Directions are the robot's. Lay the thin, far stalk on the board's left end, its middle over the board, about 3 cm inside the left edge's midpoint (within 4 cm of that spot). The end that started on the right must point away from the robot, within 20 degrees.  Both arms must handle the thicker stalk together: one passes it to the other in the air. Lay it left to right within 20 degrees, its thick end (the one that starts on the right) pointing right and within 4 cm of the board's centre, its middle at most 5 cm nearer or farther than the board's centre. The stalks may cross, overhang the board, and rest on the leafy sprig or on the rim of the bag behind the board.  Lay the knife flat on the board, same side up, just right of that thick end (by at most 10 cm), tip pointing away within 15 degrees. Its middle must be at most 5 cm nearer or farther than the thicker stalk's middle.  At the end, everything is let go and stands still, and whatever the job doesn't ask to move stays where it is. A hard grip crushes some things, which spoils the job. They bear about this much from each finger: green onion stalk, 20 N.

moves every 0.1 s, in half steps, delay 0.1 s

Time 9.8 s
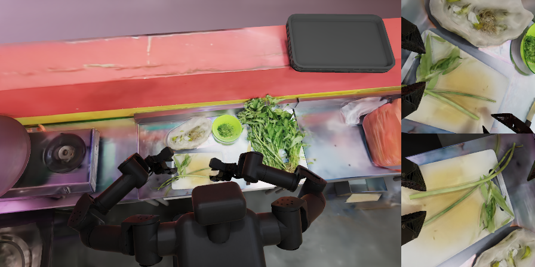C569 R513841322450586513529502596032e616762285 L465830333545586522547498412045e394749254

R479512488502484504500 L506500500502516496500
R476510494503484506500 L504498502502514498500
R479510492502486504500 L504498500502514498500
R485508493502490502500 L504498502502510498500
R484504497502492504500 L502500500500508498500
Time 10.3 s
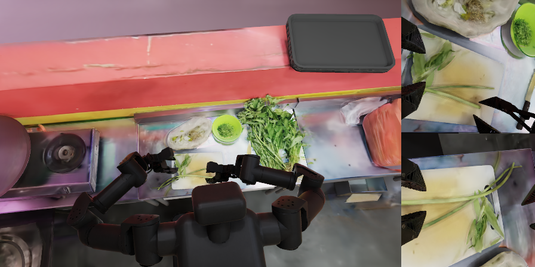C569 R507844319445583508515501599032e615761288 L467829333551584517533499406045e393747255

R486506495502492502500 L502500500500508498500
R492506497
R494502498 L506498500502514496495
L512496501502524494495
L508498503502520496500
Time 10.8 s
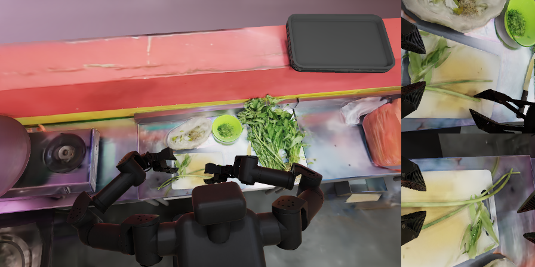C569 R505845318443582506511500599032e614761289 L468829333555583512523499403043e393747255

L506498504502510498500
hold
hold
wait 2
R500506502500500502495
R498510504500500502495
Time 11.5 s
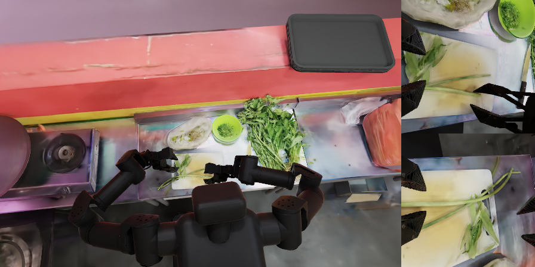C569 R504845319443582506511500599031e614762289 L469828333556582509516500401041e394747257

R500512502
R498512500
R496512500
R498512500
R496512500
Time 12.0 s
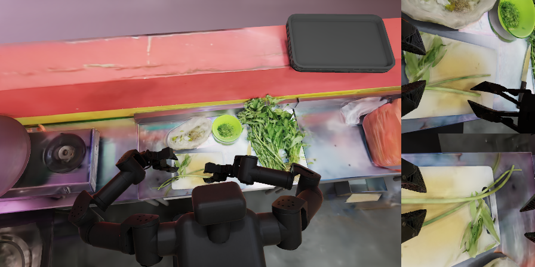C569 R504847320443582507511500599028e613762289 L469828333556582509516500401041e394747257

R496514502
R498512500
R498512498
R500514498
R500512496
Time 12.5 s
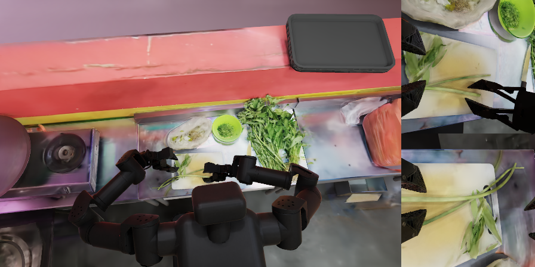C569 R503850321443582507511500599028e611763289 L469828333556582509516500401041e394747257

R500512496
R500514496
R500512496
R500512496
R500512498
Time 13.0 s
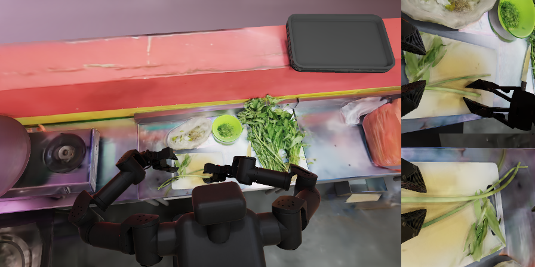C569 R503853320443582507511500599028e611764288 L469828333556582509516500401041e394747257

R502512496
R502512496
R500514496
R500512496
R500500500500500500500
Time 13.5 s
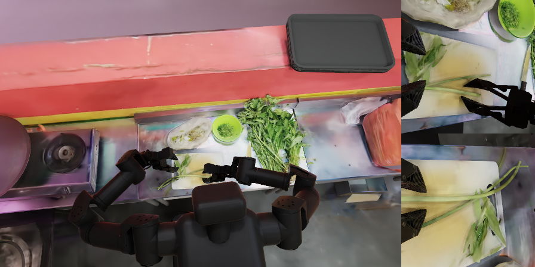C569 R502854321442581507511499599028e610765288 L469828333556582509516500401041e394747257

R500500500
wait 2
R502500498500500500494
R502498498500500500494
R502498500500500500487
R502498500500500500487
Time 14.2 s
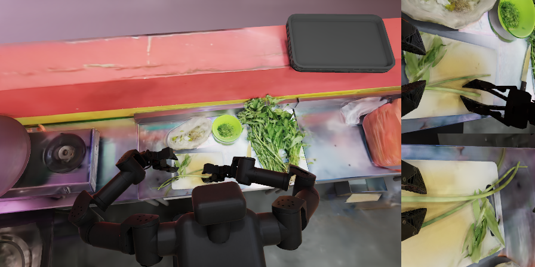C569 R502854321441581507511499599022e610765288 L469828333556582509516500401041e394747257

R502498500500500500489
R504498500500500500491
R504484504500500500495
R501468508
R494452530500496500500
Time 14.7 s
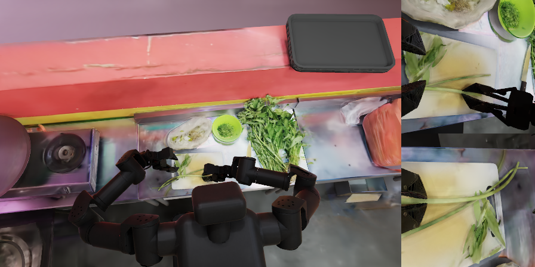C569 R502853320442581506510500599007e610764289 L469828333556582509516500401041e394747257

R490446545502494500500
R490454553504496502500
R487470539502494502500
R491482531
R492484527
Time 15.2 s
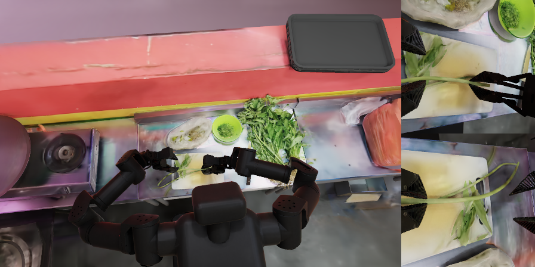C569 R502844329442581504506500600007e610760294 L469828333556582509516500401041e394747257

R492488519500498502500
R495488518
R495488518502498502500
R493488515
R495490516500496500500
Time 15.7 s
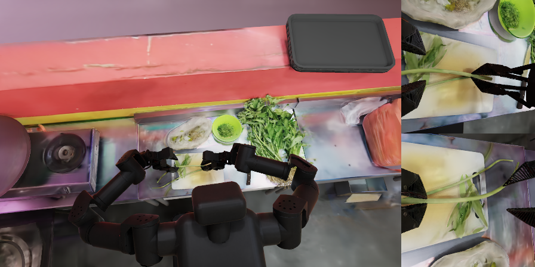C569 R501842333441581503505500600007e608759297 L469828333556582509516500401041e394747257

R495492512
R495494510
R496498500
R496498500
R496498500
hold
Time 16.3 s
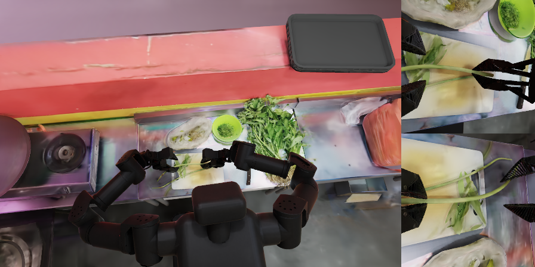C569 R500841335442581502503500600007e608758298 L469828333556582509516500401041e394748257

hold
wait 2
L504520500500496500500
L506536502500494500500
L506536497
L504530496498498500494
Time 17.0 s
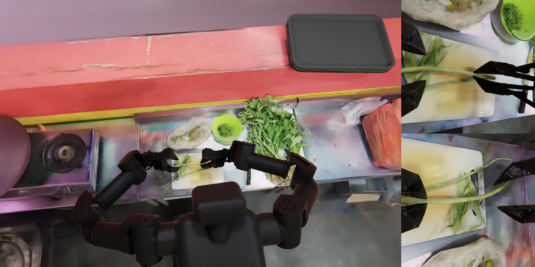C569 R500840335441581502503500600007e607758298 L470832334556582511518501402041e395749257

L502526498500498500494
L500524498500498500492
L500520496498498500495
L502518498498500500494
L502518498
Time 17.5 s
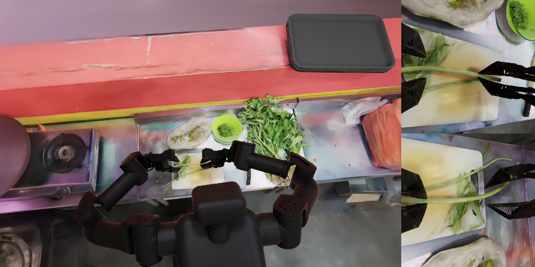C569 R500840335441581502503500600007e607758298 L471837334556582511519500402032e396752257

L500516496
L500510498
L500508498500500500494
L500508498500500500494
L498506496500498500487
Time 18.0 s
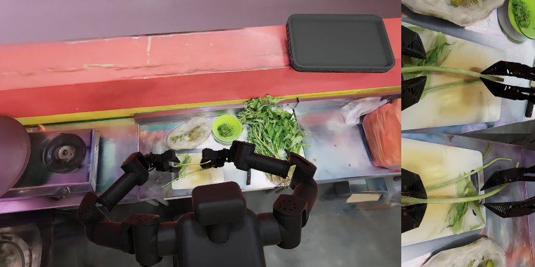C569 R500840335441581502503500600007e607758298 L471840335556582511519500402027e397753258

L500502496500498500487
L500500496500500500488
L498500500500500500490
L498500500500500500494
hold
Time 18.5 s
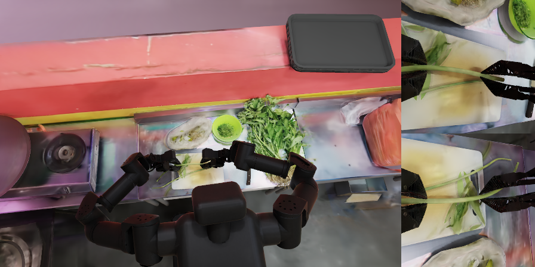C569 R500840335441581502503500600007e607758298 L471840334556582511519500402009e397753257

hold
hold
R500500500500500500515
R502500500500500500515
R504498500500500500524
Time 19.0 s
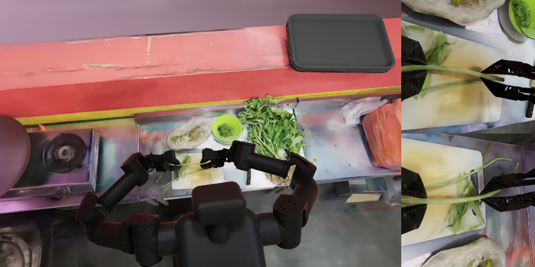C569 R500840335441581502503500600013e608758298 L471840334556582512519500402007e397753257

R508494501500500500517
R528488502502508502511 L496502500
R548482504502514502505 L490504499
R568486500498522502500 L486504499
R574488500498528502500 L484504499
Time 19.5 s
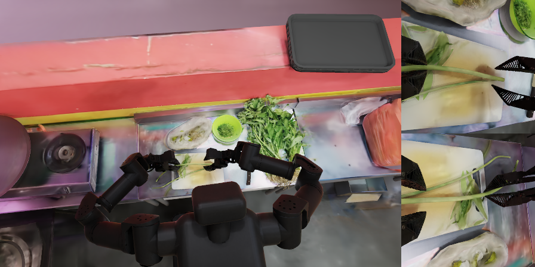C569 R506838335440580506510499600034e613757295 L470841334556582512519501402007e397753257

R556496499500520500500 L490504499
R545504494498524496500 L488504499
R545506492496532496500 L484504499
R549508488496534498505 L478508500
R553512488496536496505 L478508500498502500500
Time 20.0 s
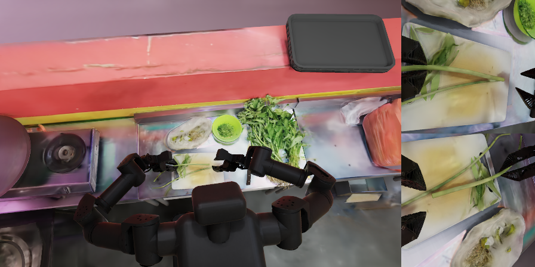C569 R519837335445581520535500594035e622755285 L466842334556582512519501402007e396752256

R553512486494536496505e518514447 L474508500
R549510486496536498500e514514447 L470508502
R549512484496536498500 L468510501
R552514482494536496500 L468510501
R551510488496536496500 L468510499500502500500
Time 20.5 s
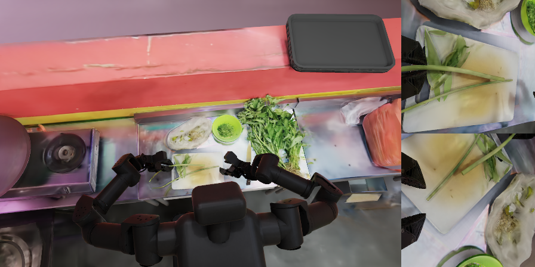C569 R532840333457583535564501577040e627757274 L459844334557582510518500402007e395751255

R549510488496536498500 L468510499
R551512486496536496505 L472512500
R551512484496536496505 L474514500
R549512484494534498505 L480514500
R551514486494534498500 L486516499
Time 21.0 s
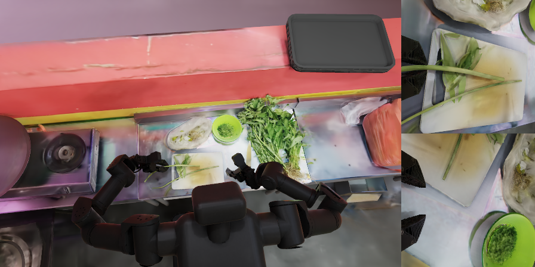C569 R545842331473585544586501552044e629758264 L452846334557582510517500401007e395751255

R555514490496536498500e502506456 L494518500
R555516486494536498500e500508456 L496518498
R551518484492538499500 L498516498
R551518488494536500500 L498516498
R547516490496532500500 L500514498
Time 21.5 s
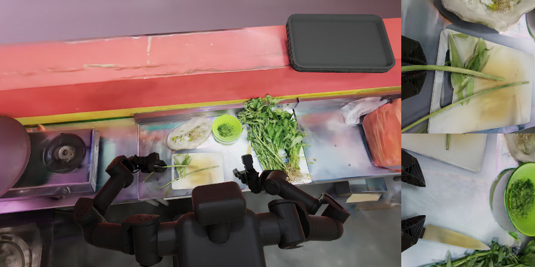C569 R558845330490588547598501521046e629759255 L450850334557582510517500402007e396752255

R541514489496528500500 L500512498
R533512491496524500500 L502508498
R518506495496512500500 L502506498
R514504497498510500500 L502504498
R520504500500512500500 L502504498
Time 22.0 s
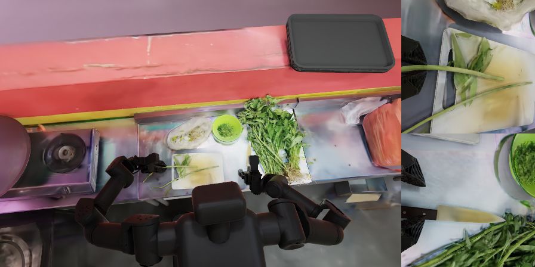C569 R566847328499589546600501501046e629760250 L449852334557582510518500402007e397753256

R518506495498512500500 L504504498
R516506495498512500500 L504504498
R514504499498512500500 L502504498
R516504497498510500500 L502504500
R514502499500508500500 L502504500
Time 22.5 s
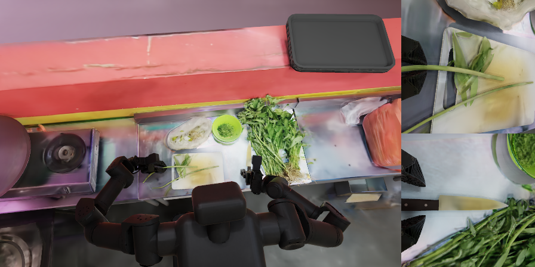C569 R570849328503590544600501491046e628760248 L449853334557582510517500402007e397753256

R510502499
R504502498
hold
hold
L500500500500502500515
L500500500500502500515
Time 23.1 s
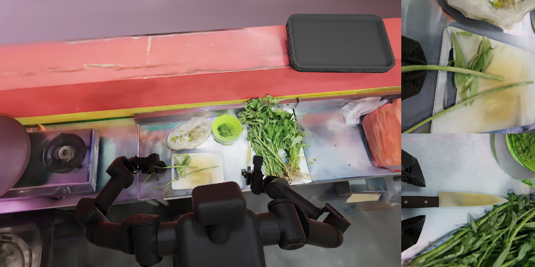C569 R571849327504590544599501489046e628760247 L449853334557582510517500401009e397754256

L500496502500500500520
L500492502500500500513
L508474499500498502508
L514458497
L539462489502494504500
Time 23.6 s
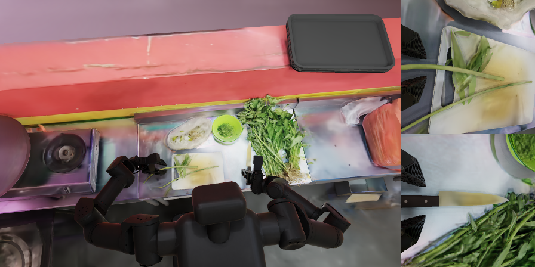C569 R571849327505590544599501489046e628760247 L450850333556582510518499402029e396752255

L556476478499490508500
L556484475498496504500
L554496478498494504500
L558506477498490506500
L569504472498492504500
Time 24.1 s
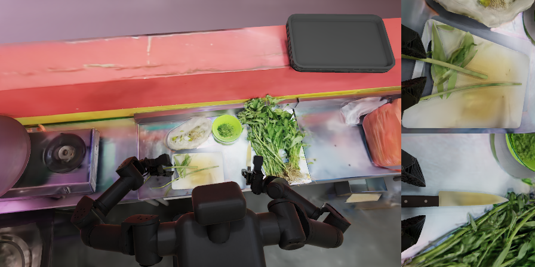C569 R571849327505590544599501489046e628760247 L462846330550586514527500404030e395751253

L544502482
L535502485500496502500
L531504488500494502500
L537502485498498500500
L527504488498498502500
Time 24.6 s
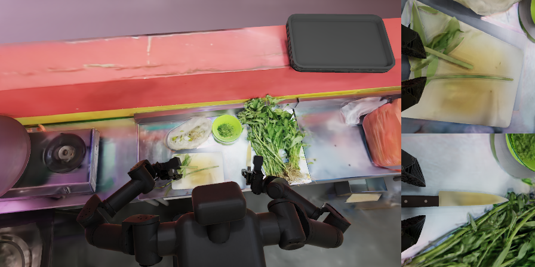C569 R571849327505590544599501489046e628760247 L472847326546587516532500405030e398755254

L523502492500498502500e514520497
L519500493500498502500e512518495
L519500492
L517500493500498500500
L514500495500496500500
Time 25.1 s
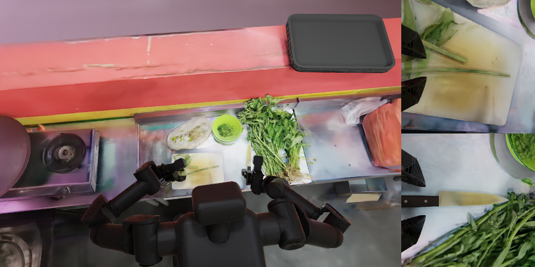C569 R571849327505590544599501489046e628760247 L477848324544588516534500406030e401759254

L515502493
L508500497
hold
hold
hold
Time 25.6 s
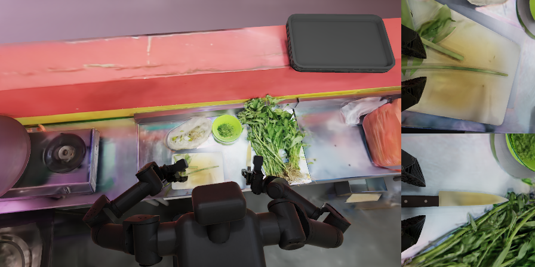C569 R571849327505590544599501489046e628760247 L479848324544588517535500406030e402760254

R500504504 L500506500500498500494
R501510508 L502512502500498500494
R499508508 L502512500
R498510504 L502512500
R496512502 L502514500
R496512502 L502512498500498500500
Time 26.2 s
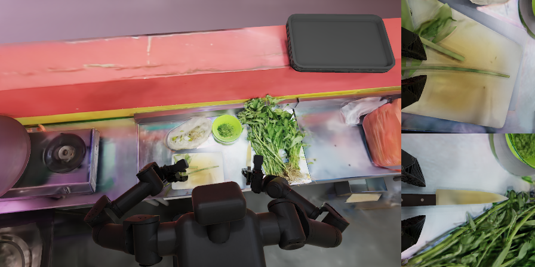C569 R572851329505589544599500488046e628761247 L479850324544588517536500407025e403761254

R496506500 L500512498
L500516498
L500512500
L500510498
L500510500
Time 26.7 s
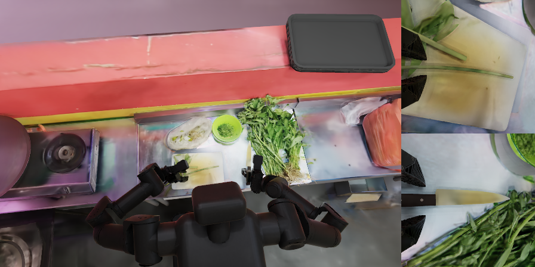C569 R572852329505590544599500488046e627762248 L479853324544588518537500407025e403763253

L500512500
L500500500
L500500500
hold
hold
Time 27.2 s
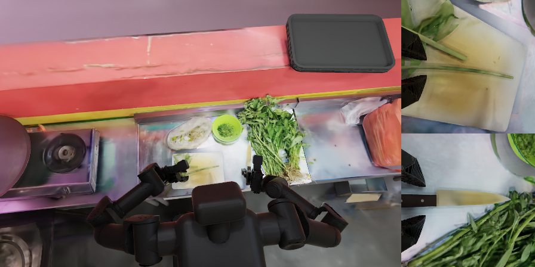C569 R572852329505590544599501488046e627762248 L480853324544588518537501407025e404763254

R500510500 L500500500500500500494
R500520500 L500498500500500500494
R500518498500502500494 L500498498500500500487
R500512500500502500494 L500498498500500500488
R500506500500500500487 L500498498500500500490
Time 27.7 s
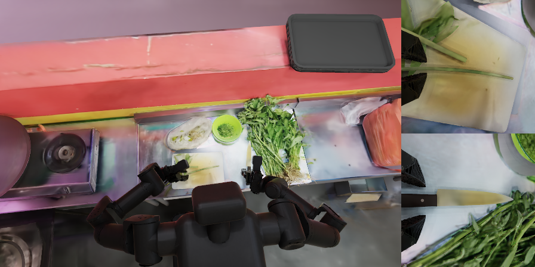C569 R572855329505589544599500488044e626763247 L480853325544588518537501407016e404763254

R500502500500500500487 L498500498500500500493
R500500500500500500487
R500500500500500500487 L498498498
R500490500500500500487 L500488498
R500482500500500500487 L500478500
